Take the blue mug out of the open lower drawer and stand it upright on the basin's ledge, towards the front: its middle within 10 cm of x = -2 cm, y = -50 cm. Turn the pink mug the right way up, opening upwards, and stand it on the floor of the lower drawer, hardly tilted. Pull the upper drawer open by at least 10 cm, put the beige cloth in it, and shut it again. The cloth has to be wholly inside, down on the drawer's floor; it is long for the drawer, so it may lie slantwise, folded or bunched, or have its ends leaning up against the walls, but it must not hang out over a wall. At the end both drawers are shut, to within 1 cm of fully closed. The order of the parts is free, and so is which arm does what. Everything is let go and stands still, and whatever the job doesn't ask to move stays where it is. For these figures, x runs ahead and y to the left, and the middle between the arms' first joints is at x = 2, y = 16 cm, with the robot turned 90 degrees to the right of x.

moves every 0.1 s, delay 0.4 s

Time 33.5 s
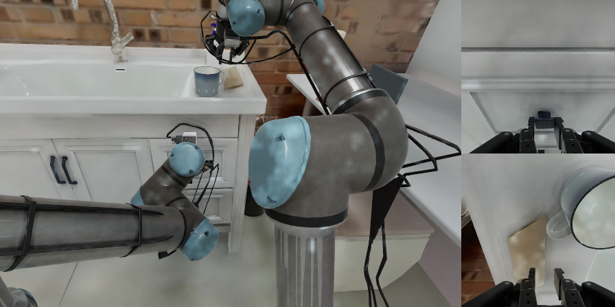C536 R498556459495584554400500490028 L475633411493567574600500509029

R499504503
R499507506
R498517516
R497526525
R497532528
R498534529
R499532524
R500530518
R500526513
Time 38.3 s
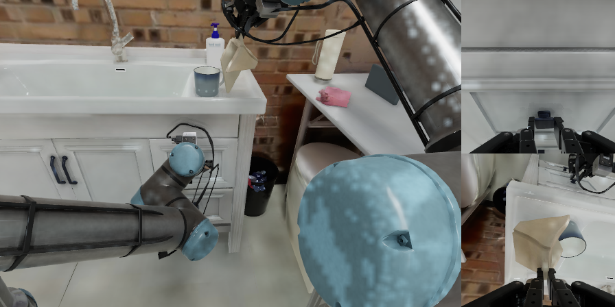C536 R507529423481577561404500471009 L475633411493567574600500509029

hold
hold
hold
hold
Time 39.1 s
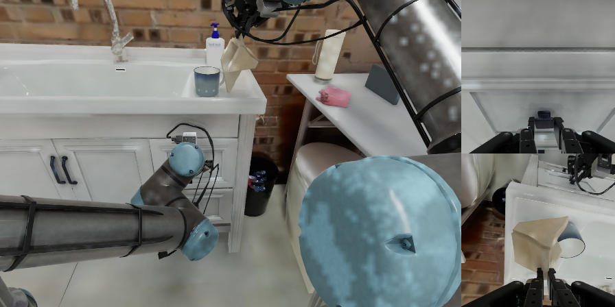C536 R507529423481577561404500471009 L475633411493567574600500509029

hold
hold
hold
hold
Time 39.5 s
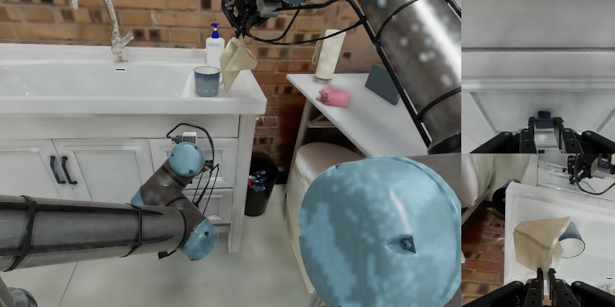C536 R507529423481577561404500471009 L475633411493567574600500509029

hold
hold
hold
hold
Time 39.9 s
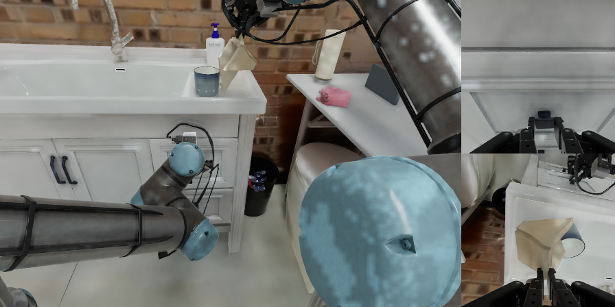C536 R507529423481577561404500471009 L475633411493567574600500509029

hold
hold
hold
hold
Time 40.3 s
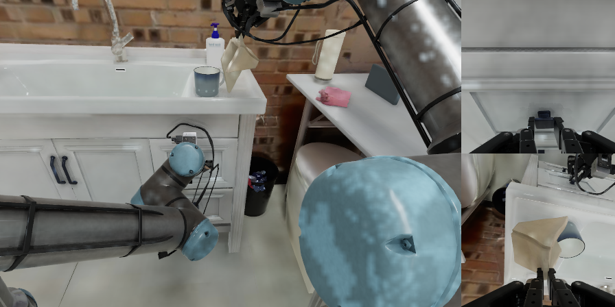C536 R507529423481577561404500471009 L475633411493567574600500509029

hold
hold
hold
hold
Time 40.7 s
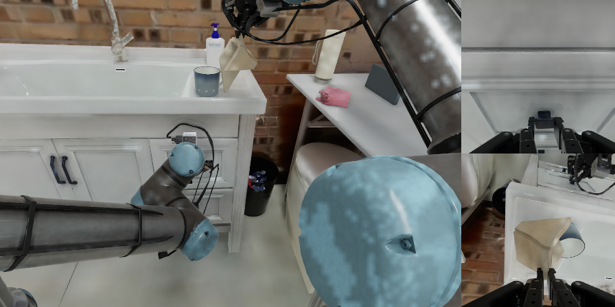C536 R507529423481577561404500471009 L475633411493567574600500509029

hold
hold
hold
hold
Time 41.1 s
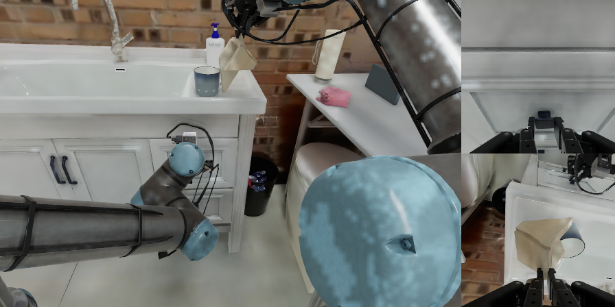C536 R507529423481577561404500471009 L475633411493567574600500509029

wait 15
L500500494
L501500488
R499501494499498499492 L502500472
R497502489498497498492 L504500458
R494504472494493497492 L505500445
R490506457492489496492 L506500437
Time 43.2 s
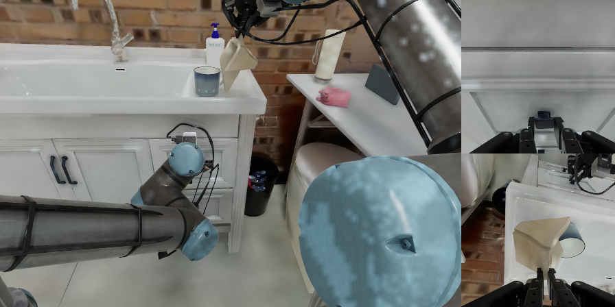C536 R507529423481577561404500471009 L475633410493567574600500509029

R485510435487483493492 L506500432
R482514419483479492492 L507500430
R481527414481476490492 L507500429
R480538415479475489492 L507500429
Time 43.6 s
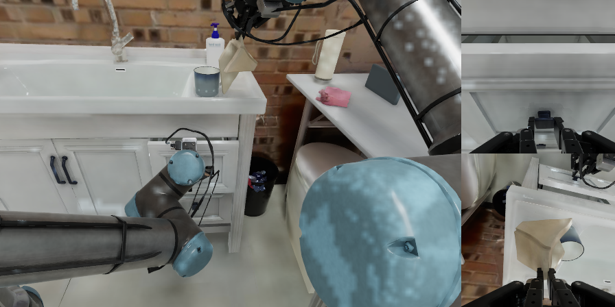C536 R506530419481579558405501468009 L476633400493567574600500509029

R482557433479477488492 L507500430
R484572451480479487492 L507500431
R486587473482482488492 L506500442
R489597488484484488492 L505500453
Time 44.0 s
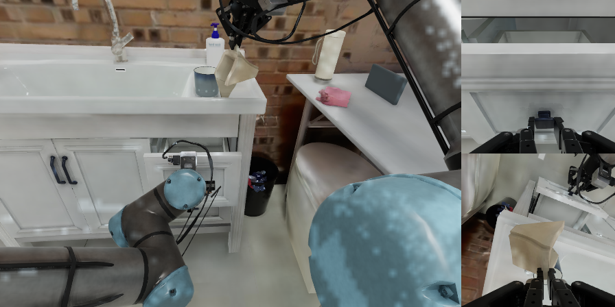C536 R502535401478588543412501452009 L477633383493567574600501509029

R490603501487488490492 L503500469
R491606510491491493492 L502500481
R492598514494494495492 L501500490500500499515
R492589515497497498492 L501500495500500499515
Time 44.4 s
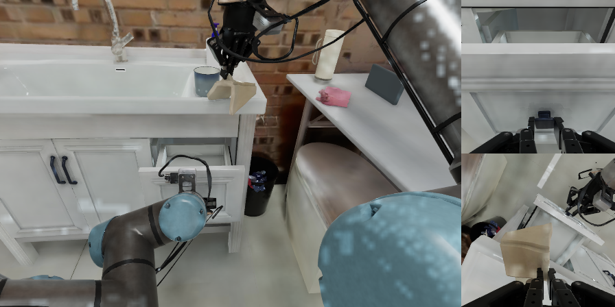C536 R498552390481595524422501437009 L479633367493567574600501509029

R494569512 L500500497500500500515
R495553510 L500500499500500500515
R497534506 L501500499500500500512
R498520503
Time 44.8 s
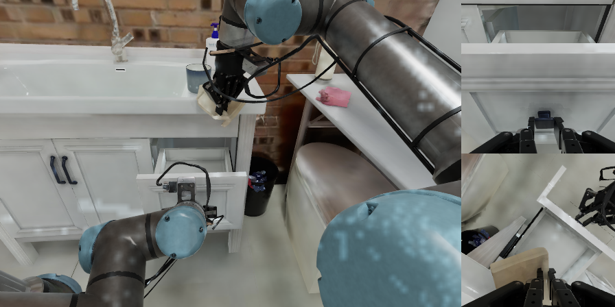C536 R496577393486598516427500432009 L479633363493567574600500509029

R498511501
R499506500
R499503500
hold
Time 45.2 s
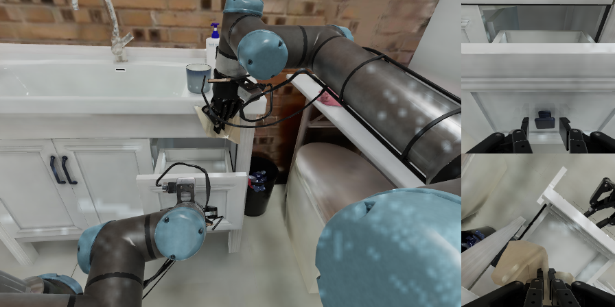C536 R496589395486598516427500432009 L479633363493567574600500509044

hold
hold
hold
hold
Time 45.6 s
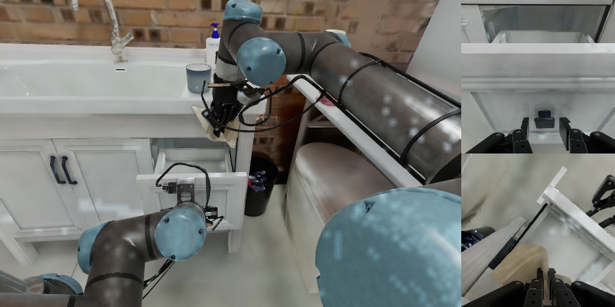C536 R495590396486598516427500432009 L479633363493567574600500509044

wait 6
R500499496
R500498492
R500496481
R501494470
R501492462
R501491457
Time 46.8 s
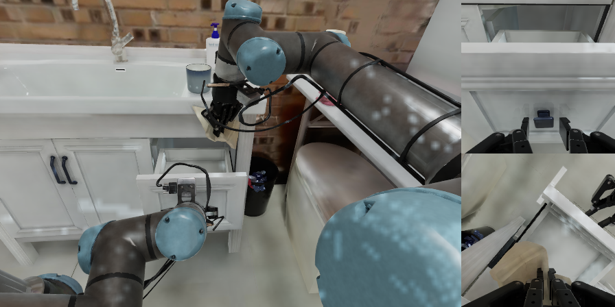C536 R495590395485598515427500432009 L479633363494567574600500509044

R501492462
R501493468
R501496478
R501497486
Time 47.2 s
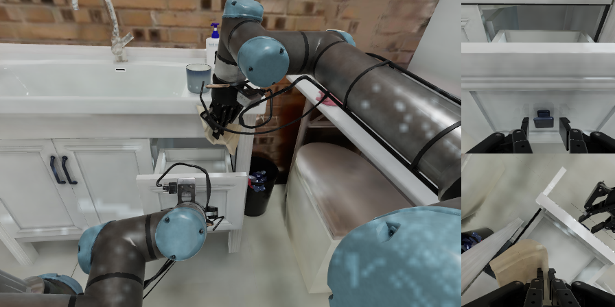C536 R495588388485598515427500432009 L479633363494567574600500509044

R501499492
R501500496
R501500498
hold
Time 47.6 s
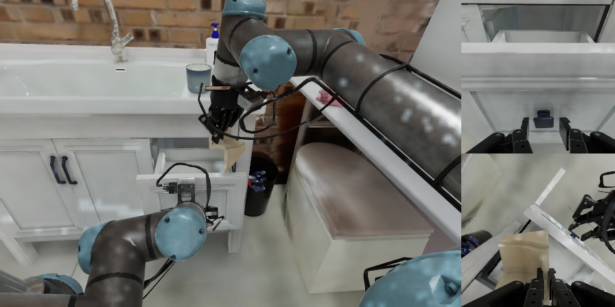C536 R495587381485598515427500432009 L479633363494567574600500509044

hold
hold
hold
hold
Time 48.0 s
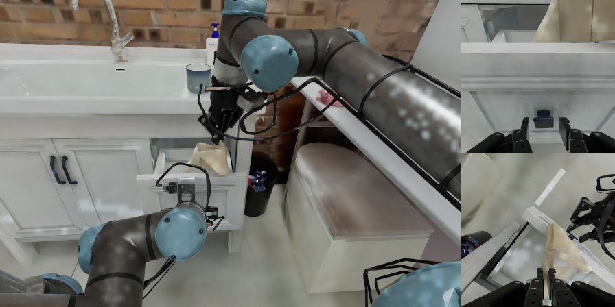C536 R495587380485598515427500432009 L479633363494567574600500509044

hold
hold
hold
hold
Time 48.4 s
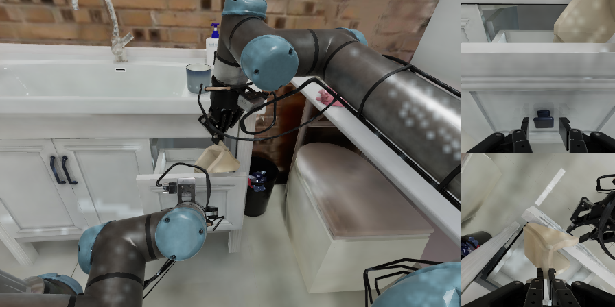C536 R495587380485598515427500432009 L479633363494567574600500509044

hold
hold
hold
hold
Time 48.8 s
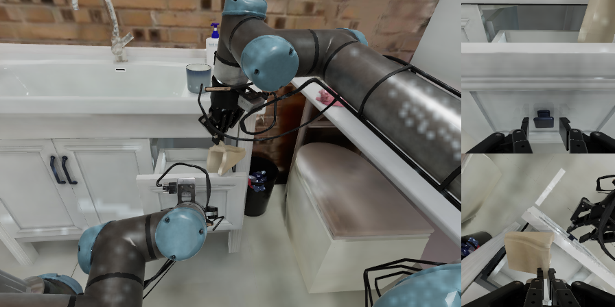C536 R495587380486598515427500432009 L479633363493567574600500509044

hold
hold
hold
hold
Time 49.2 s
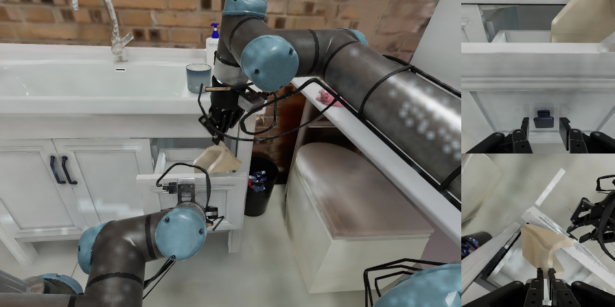C536 R495587380486598515427500432009 L479633363493567574600500509044

hold
hold
hold
hold
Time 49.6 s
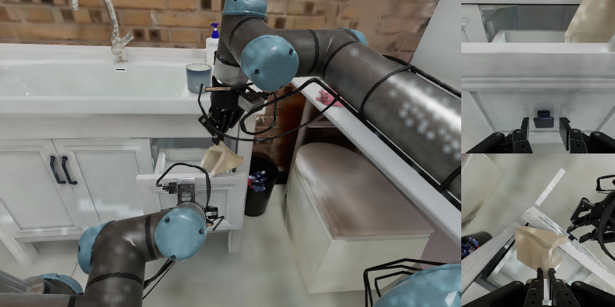C536 R495587380486598515427500432009 L479633363493567574600500509044

hold
hold
hold
hold
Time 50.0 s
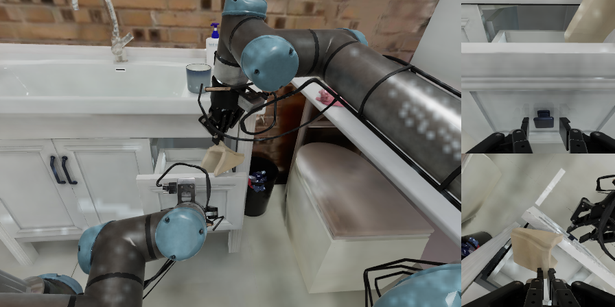C536 R495587380486598515427500432009 L479633363493567574600500509044

hold
hold
hold
hold
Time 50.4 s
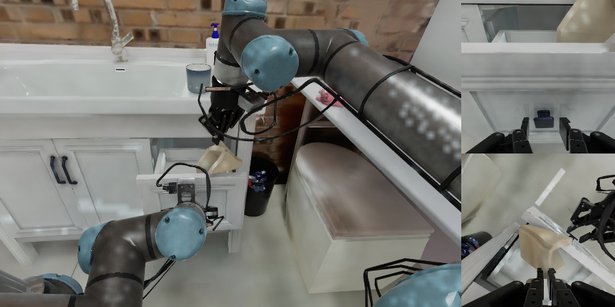C536 R495587380486598515427500432009 L479633363493567574600500509044

hold
hold
hold
hold
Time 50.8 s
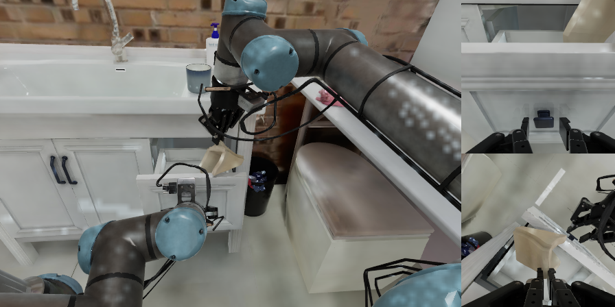C536 R495587380486598515427500432009 L479633363493567574600500509044

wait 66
R500501505
R500502510
R501505522
R501506533
R500509540
R499511544
R493517537
R487523529
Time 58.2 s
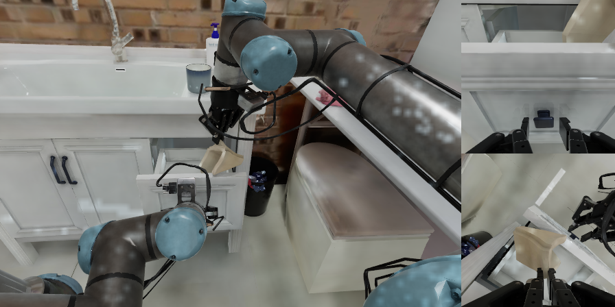C536 R495587383486598515427500432009 L479633363493567574600500509044

R480528518
R475531508
R473534501
R472536498
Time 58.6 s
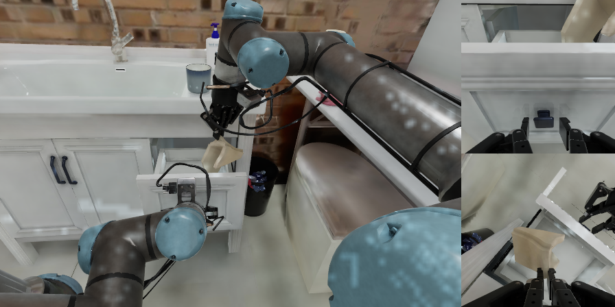C536 R495591393486598515427500432009 L479633363493567574600500509044

R473537497
R473537496
R473537496
R473537496
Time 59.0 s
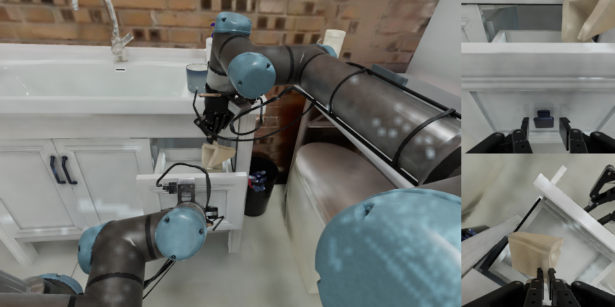C536 R489598395485598516427500432009 L479633363493567574600500509044

R477533497
R480528497
R486520498
R491513498
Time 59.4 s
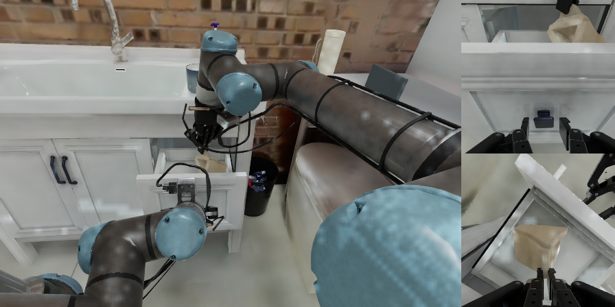C536 R482607394485598515427500432009 L479633363493567574600500509044

R495508499
R497504500
R499502500
hold
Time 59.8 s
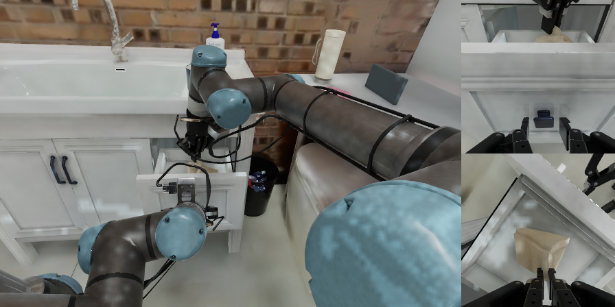C536 R478613393485598515427500432009 L479633363493567574600500509044

hold
hold
R498506503
R496512506
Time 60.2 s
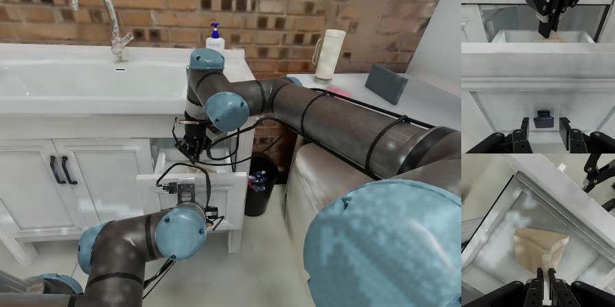C536 R478613393485598515427500432009 L479633363493567574600500509044

R492519511
R490525515
R488527518
R487527520
R488524519
R488521518
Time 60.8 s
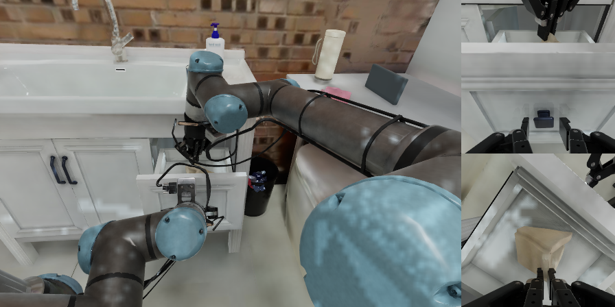C536 R476616395485598515427500432009 L479633363493567574600500509044

R491514513500500500520
R494508509500500500520
R496504505500500500520
R498502503500500500520
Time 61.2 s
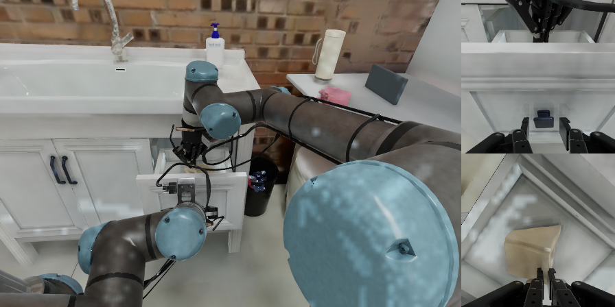C536 R474623400486598515427500432009 L479633363493567574600500509044

R499495501500500500508
R499488499
R501471495
R503455490
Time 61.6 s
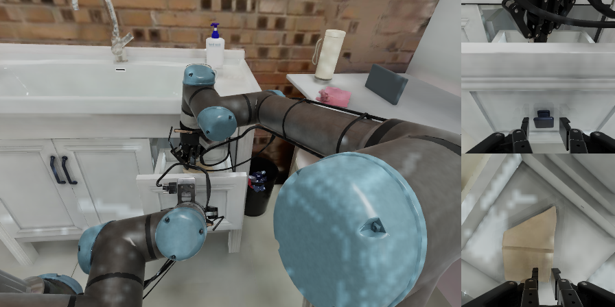C536 R472625402486598515427500432028 L479633363493567574600500509044

R510435480
R516421471
R520419467
R522422466
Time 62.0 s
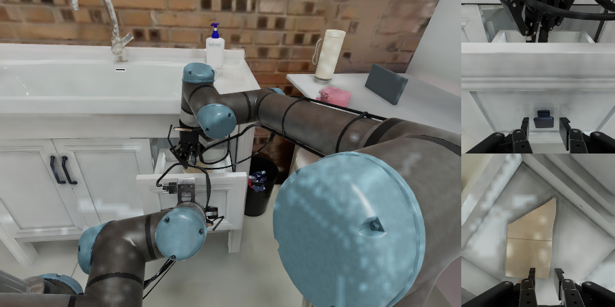C536 R472621401486598515427500432028 L479633363493567574600500509044

R519437471
R516451477
R511467485
R507480491
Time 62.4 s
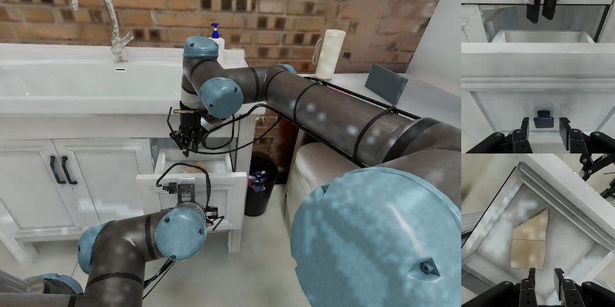C536 R476604395486598515427500432028 L479633363493567574600500509044

R504488495
R502494497
R501496498
R501497499
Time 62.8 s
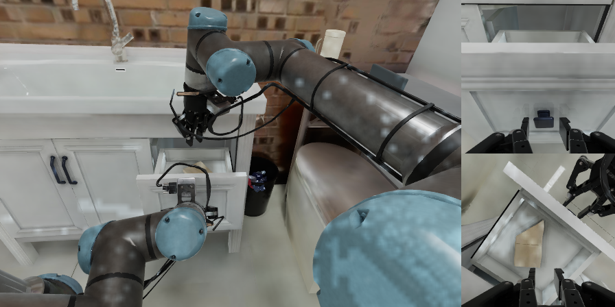C536 R479593390486598515427500432028 L479633363493567574600500509044

R501498499
R500498499
R500498499
R500498499
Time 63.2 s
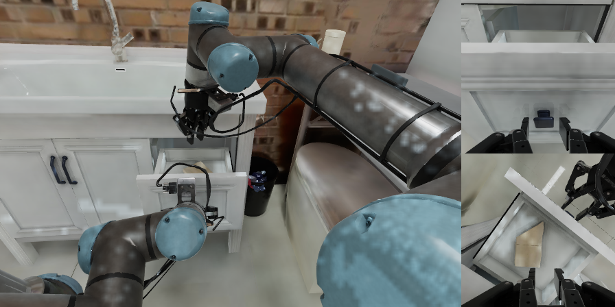C536 R479592389486598515427500432028 L479633363493567574600500509044

R500498499
R500498499
R500498499
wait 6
R505496500
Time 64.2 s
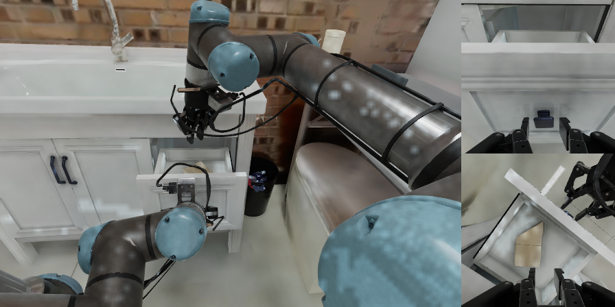C536 R479591389486598515427500432028 L479633363493567574600500509044

R510492499501501500500
R524481496502503501500
R537471494503505503500
R559463490505509504532 L499500505
R576459487506512505532 L499500510
R592464486508514506532 L498500520
R602472484508516506531 L497500528
R599482485508515505516 L496500545
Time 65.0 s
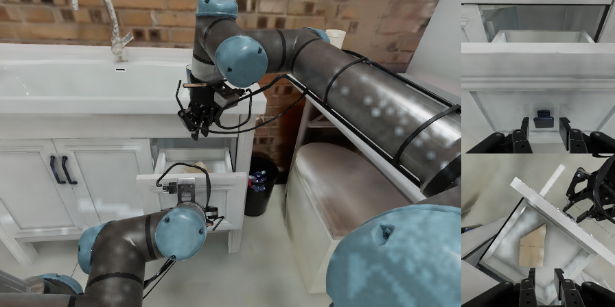C536 R486586388485597518425500434028 L479633363493567574600500509044

R593489486508515505500 L494500559
R573494489506512504500 L493500571
R556497492505509503500 L492500580
R536499495503506502500 L491499584
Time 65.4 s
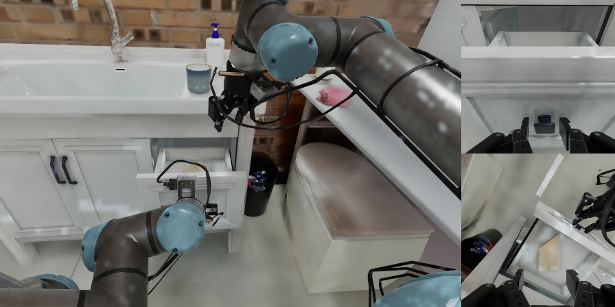C536 R508577384483595526418500443060 L479633368493567574600500509044

R521500497502503501500 L490499587
R512501499 L491499579
R506501500 L492500571
R503501500 L493500557
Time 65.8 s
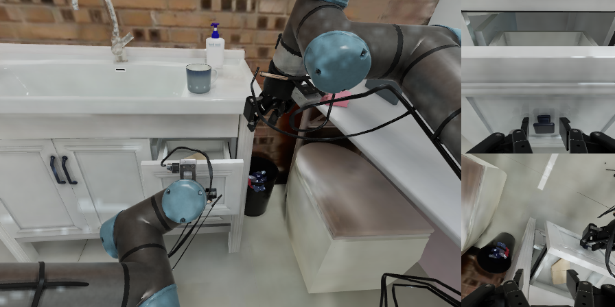C536 R525575381482593532412500452061 L477633385493567574600500509044

L495500546
L496500534
L497500526
L498500517
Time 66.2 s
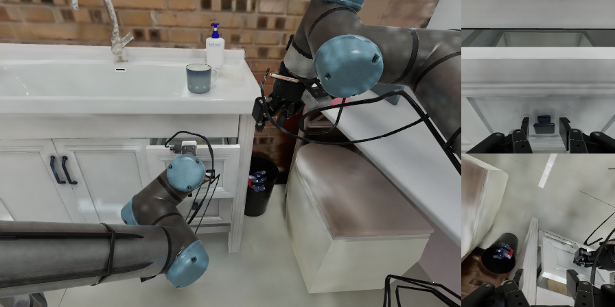C536 R528575381482593533412500453061 L476633403493567574600500509044

L499500510
L500496500500500500516
L501491492500500500516
L502481478500500500516
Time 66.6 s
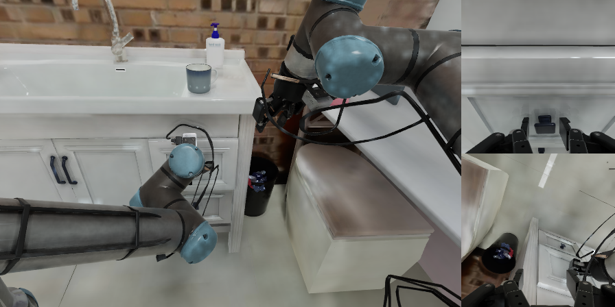C536 R528575381482593533412500453061 L475633411493567574600500509044

L504471466500500500516
L504471464500500500506
L504473466
L502481476
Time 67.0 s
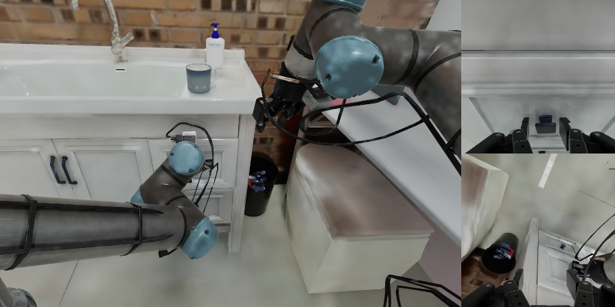C536 R528575381482593533412500453061 L474632411493567574600500509055

L502488485
L501494491
L501497496
L501499498
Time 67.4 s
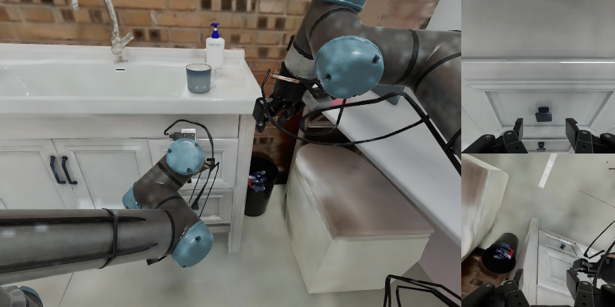C536 R528575381482593533412500453061 L475625403493567574600500509060

L500499499
hold
hold
L500503503500500500484
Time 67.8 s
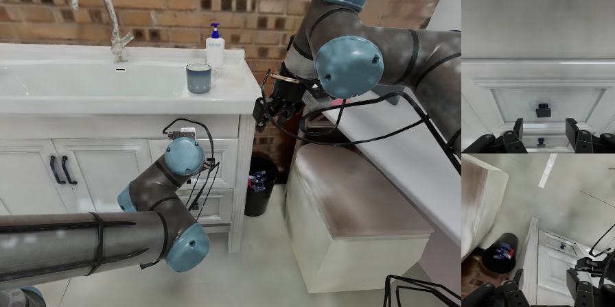C536 R528576381482593533412500453061 L475624401493567574600500509060

L500507507500500500484
L499515516500500500484
L498523525
L498525529500500500494
L498526531
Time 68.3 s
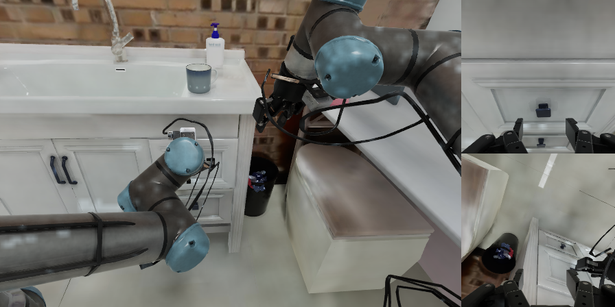C536 R528576381482593533412500453061 L475624401493567574600500509060

L498521527
L498515522
L499510518
L499506515
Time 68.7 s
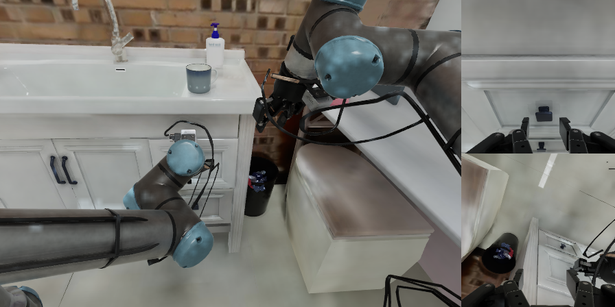C536 R528575381482593533412500453061 L475629407493567574600500509044

L500503510
L500502507
L500496498500500499516
L501492491500500499516
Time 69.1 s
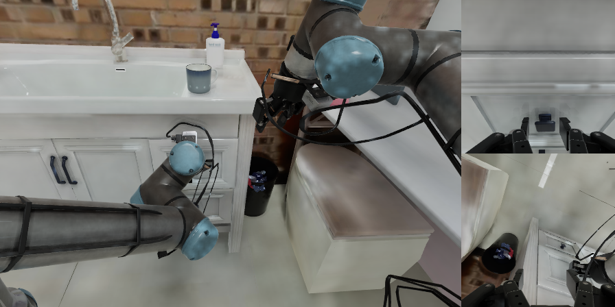C536 R528575381482593533412500453061 L474633412493567574600500509044

L502481476500500500516
L504472462500500500516
L504471461500500500506
L504473463
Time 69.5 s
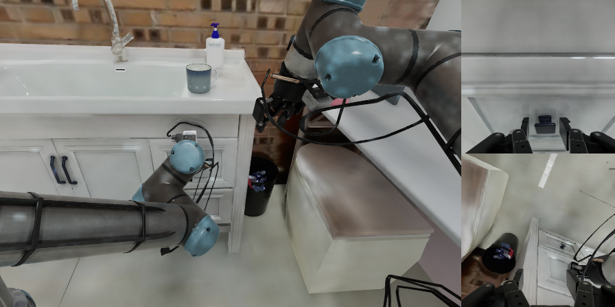C536 R528575381482593533412500453061 L474633413493567574600500509044

L503481474
L502488483
L501494491
L501497495
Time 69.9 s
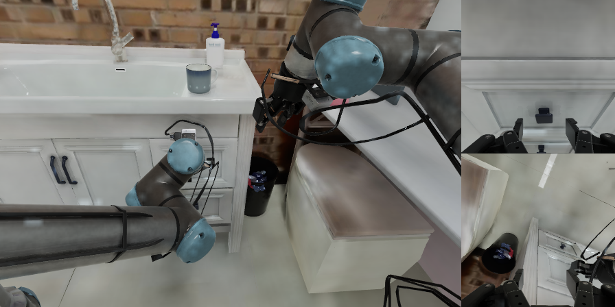C536 R528575381482593533412500453061 L475627405493567574600500509060

L500499498
hold
hold
hold
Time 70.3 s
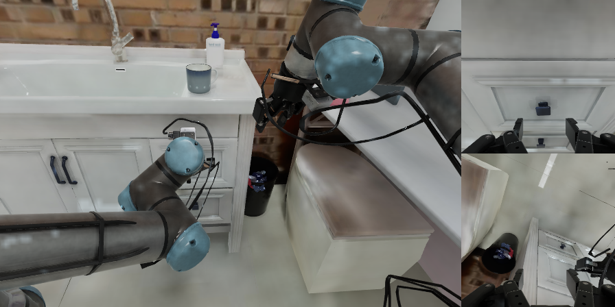C536 R528575381482593533412500453061 L475624401493567574600500509060

hold
hold
hold
hold
